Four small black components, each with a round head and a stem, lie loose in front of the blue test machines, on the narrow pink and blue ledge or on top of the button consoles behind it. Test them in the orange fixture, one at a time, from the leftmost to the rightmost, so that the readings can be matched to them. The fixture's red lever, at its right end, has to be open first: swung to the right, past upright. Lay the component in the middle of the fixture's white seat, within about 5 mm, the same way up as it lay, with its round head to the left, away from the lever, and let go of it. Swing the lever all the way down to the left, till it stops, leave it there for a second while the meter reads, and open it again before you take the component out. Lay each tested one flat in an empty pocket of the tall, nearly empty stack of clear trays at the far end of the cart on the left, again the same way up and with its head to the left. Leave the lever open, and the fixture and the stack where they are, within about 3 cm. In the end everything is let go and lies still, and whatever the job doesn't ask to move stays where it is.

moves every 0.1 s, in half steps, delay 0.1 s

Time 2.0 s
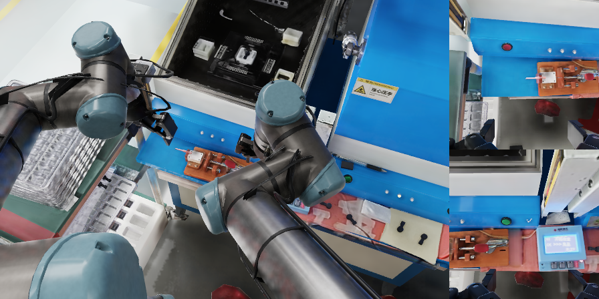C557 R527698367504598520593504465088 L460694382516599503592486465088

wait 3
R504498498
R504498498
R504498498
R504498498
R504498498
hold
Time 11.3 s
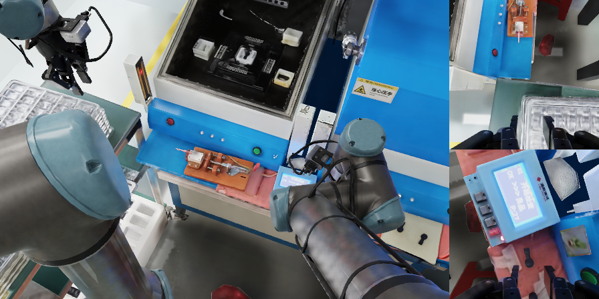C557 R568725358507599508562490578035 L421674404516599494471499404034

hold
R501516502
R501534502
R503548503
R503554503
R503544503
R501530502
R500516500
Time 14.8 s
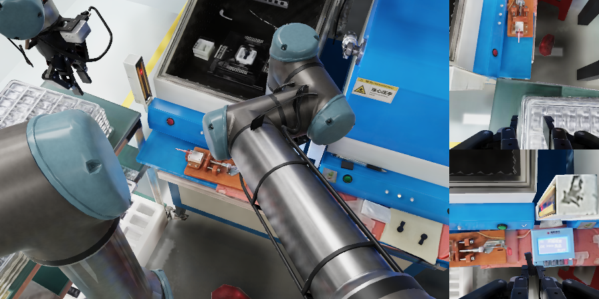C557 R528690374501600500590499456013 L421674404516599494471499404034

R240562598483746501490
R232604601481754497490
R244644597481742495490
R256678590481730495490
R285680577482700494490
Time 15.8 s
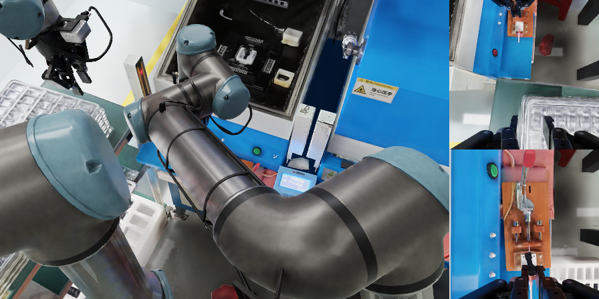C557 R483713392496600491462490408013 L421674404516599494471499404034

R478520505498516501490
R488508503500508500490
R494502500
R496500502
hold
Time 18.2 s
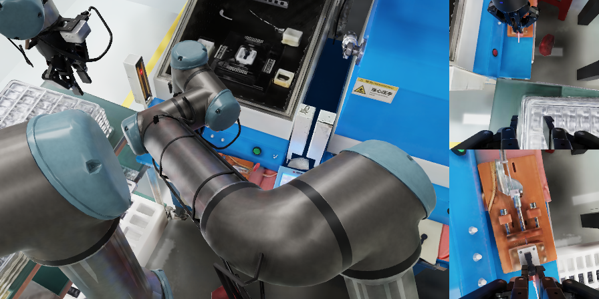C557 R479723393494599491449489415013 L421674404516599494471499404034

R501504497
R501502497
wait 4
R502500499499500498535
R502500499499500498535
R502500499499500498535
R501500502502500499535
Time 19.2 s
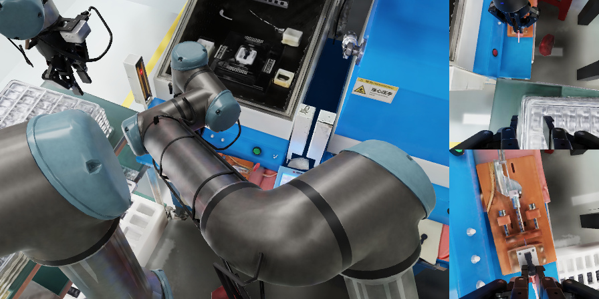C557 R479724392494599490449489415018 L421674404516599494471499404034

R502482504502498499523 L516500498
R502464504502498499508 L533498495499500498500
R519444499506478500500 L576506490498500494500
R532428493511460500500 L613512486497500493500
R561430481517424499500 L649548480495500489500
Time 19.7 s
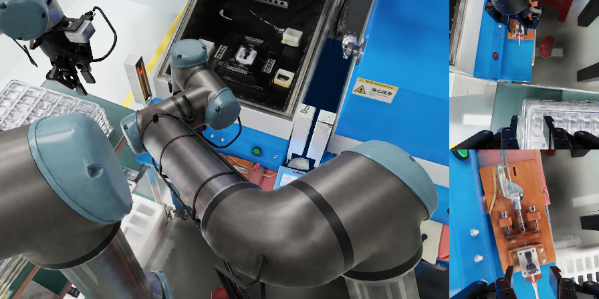C557 R480722392495599490450489414048 L423673404516598494471499404034

R587438471523394497500 L676582475495500489500
R604448464526376494500 L672632477495500489500
R613458460527366491500 L659670478496500491500
R600468463523382488500 L628688480497500493500
R583476470520400490500 L599692483497500493500
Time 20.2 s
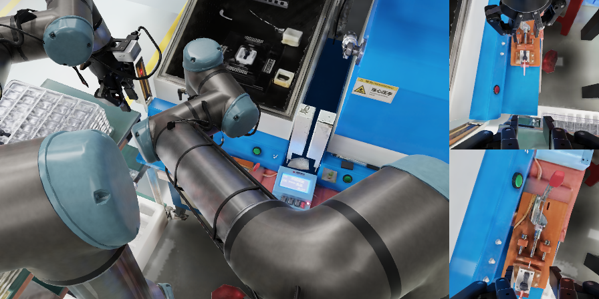C557 R492712388499600500501500400048 L448687401522597492471498404034

R571482473517416489500 L568660487
R564484476514424488500 L546630490
R577484471515408483500 L527586493
R594484466517388478500 L517554495
R605488461516374472500 L510530498
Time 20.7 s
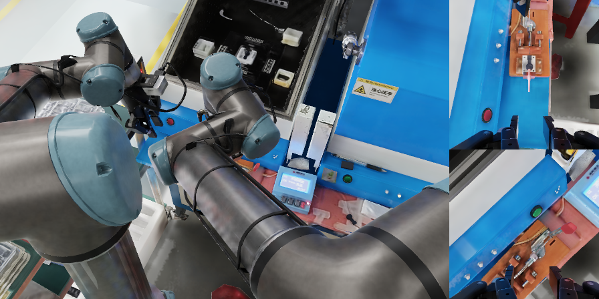C557 R502710384503600509543507410047 L458709399524597491471498404034

R613492458517366467500 L506516498
R600512465516382470500 L504508498
R587530475512400471500 L502504499
R563546489509432479500
R541556500505458487500
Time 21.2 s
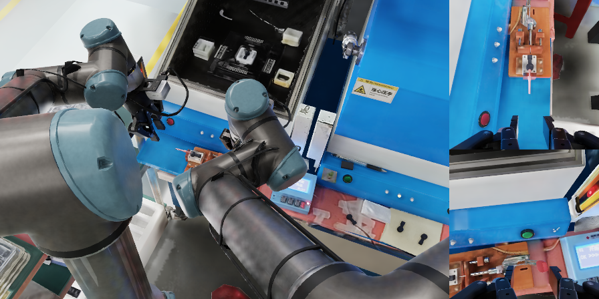C557 R518711379508597521591502458047 L459712399524597491471498404034

R510546509503478492500
R486534512500490496500
R448522521494496485500
R416514528490500476500
R399514533490502470500
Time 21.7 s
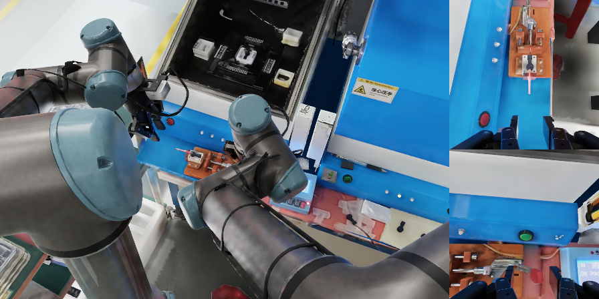C557 R521717379510597524595497470047 L459712399524597491471498404034

R391518534488504466500
R406526528490504471500
R421532524493502477500
R444532516497502486500
R463530511497500493500
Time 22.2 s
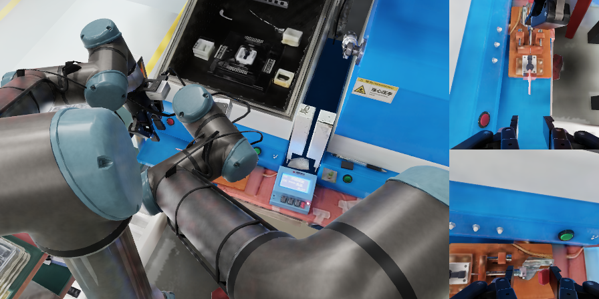C557 R505720384526595518593480470047 L459712399525596490471498404034

R477522507
R489514505
R493508503
R496504502
hold
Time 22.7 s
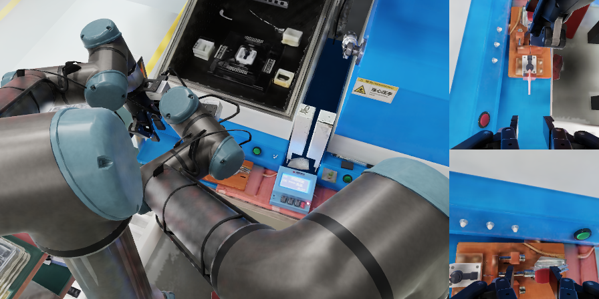C557 R502723385528595517593478470048 L459712399525596490471498404034

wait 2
L500500500500500500491
R498502501 L500500500500500500491
R502498499 L500500500500500500491
R506492498
R520494492
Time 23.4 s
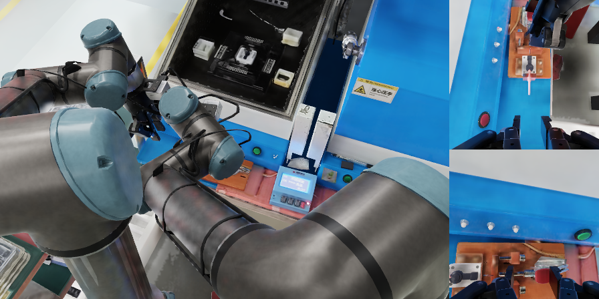C557 R502723385528595517593478470048 L459712399525596490471498404027

R536496487
R541500485
R540504488
R533500491
R526496494
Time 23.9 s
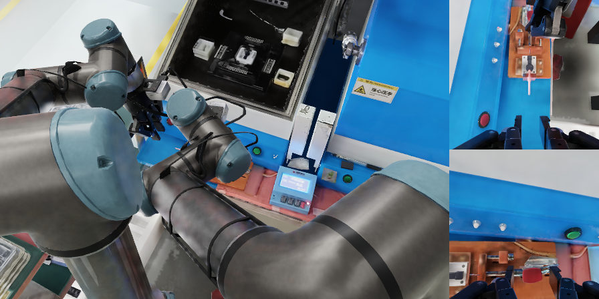C557 R506723384528595516593478470048 L459712399525596490471498404025

R524482495
R524470495
R527460493
R533454491
R544456486502500504500
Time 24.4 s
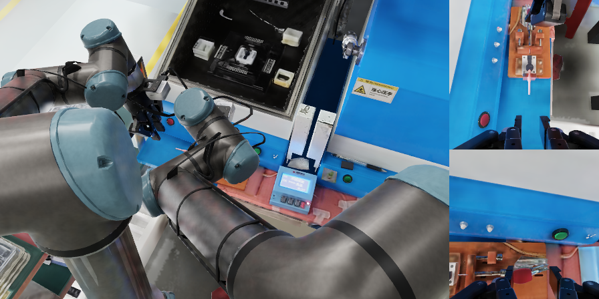C557 R510721383528595516593478470048 L459712399525596490471498404025

R556460484502500506500
R575474478507498517500 L513502495502500504500
R589488474511498526500 L525506492504500509500
R591500474513496531500 L561514479508500518500
R589508474514496535500 L591518469512498530500
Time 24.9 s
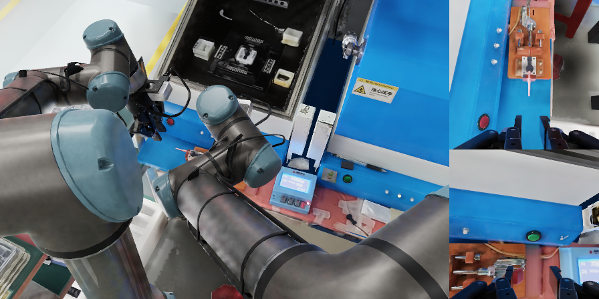C557 R519717380523596518594484470048 L460713399523597491471498404025

R560496478511496528500 L614524462514498535500
R532482483508498518500 L627528456517498541500
R509456481505498511500 L608540464514498533500
R493436479502498506500 L586550471511500528500
R489434479 L554554480507500517500
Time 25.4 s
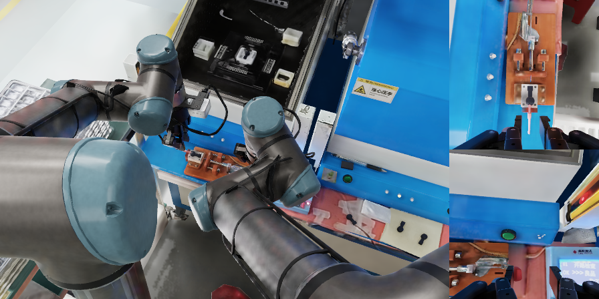C557 R527715377510597523596497471048 L476717394506600498472499404025

R487436479 L532554489505500511500
R489452485 L515540494
R492468492 L507528497
R496480495 L504516498
R497488499 L502508499
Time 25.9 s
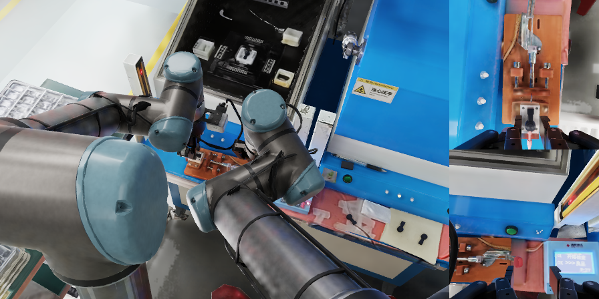C557 R525708374509597523596498471048 L481723392500600500472500404025

R497492499 L500504500
R498494501
R498494501
R498496501
R498496501
R498496501
R498496501
R498496501
R498496501
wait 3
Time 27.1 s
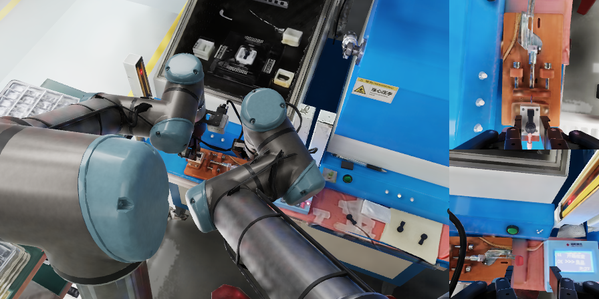C557 R525707374509597524596498471047 L481724392500600500472500404025

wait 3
R512504497502512504487 L500500500500500500475
R521506493500524506487 L500500500500500500475
R546516481499554513487 L500500500500500500475
R572524470498580520490
R599534457496614528500 L500500500500500500486
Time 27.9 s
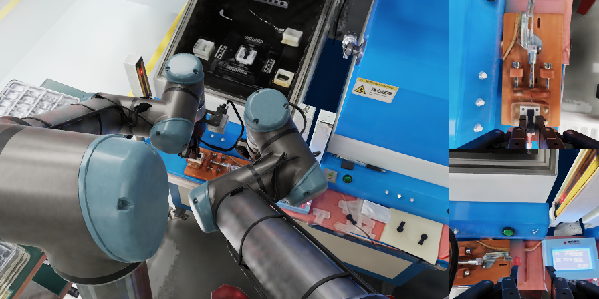C557 R527707373509597523593501462035 L481724392500600500472500404014

R621542448497640534500 L500500500500500500487
R638546441495660535500 L499482498500500500487
R647550437493672535500 L499466498500500500487
R653552435492678533500 L481420495
R654552432491682530500 L461380494
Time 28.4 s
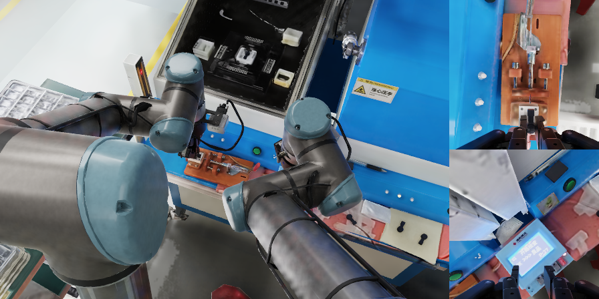C557 R545713366506599516544512411035 L481723391500600500472500404013

R654552432489684526500 L426338489
R655554430486684523500 L396306484500502500490
R644552434486672519500 L357304488
R633548439485660515500 L325310494500504500490
R607540450487628510500 L292338505
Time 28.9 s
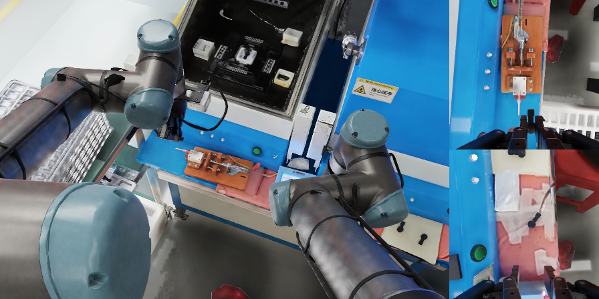C557 R567720357503600506452507413035 L469699390500600500471500404013

R583532459490600506500 L269364517500506500490
R556522473493564503500 L252396528
R534514484494538502500 L241420537502506499490
R518508491496520502500 L250442540
R508506494498510501500 L264458541502506499490
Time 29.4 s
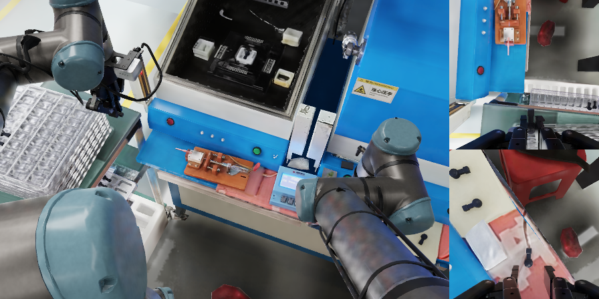C557 R579724351501600501416501445035 L435680393500600500469500405013

R505504496 L308472533
R503504497 L351480527
R503504497 L401488517
R503504497 L442492511
R501504497 L468496507
